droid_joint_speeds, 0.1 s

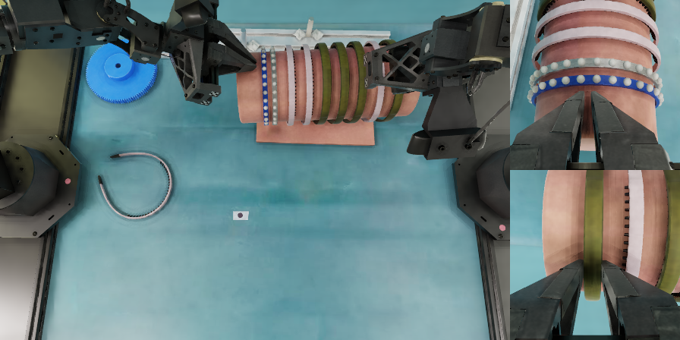R joints -12 -16 27 -20 77 -102, 130 -207 209, 35 0 -94, -7 100 -2, 12. L joints 28 -5 31 111 -23 -98, 152 25 211, 5 -84 -54, -100 -5 -1, 0. Camera -149 2 690, 26 3 -96, 1 -100 -2

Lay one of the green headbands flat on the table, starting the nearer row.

[-0.05, -0.21, 0.10, 0.01, 0.04, -0.10, 1.00, -0.01, -0.01, 0.01, 0.00, 0.01, -0.01, 1.00]
